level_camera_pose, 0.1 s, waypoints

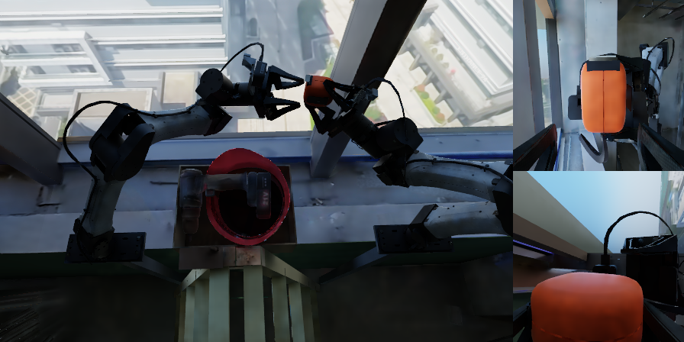R 144 588 442, -77 -33 54, -36 93 6, 75. L 95 611 465, 95 -28 -17, -18 -1 -98, 65. Camera 1351, 1 92 40, 100 -1 0
R536647360423467554464593506075 L524653366595472483482499402065

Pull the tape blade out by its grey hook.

R535648362423466554464593507070 L514653366594473481480498402055
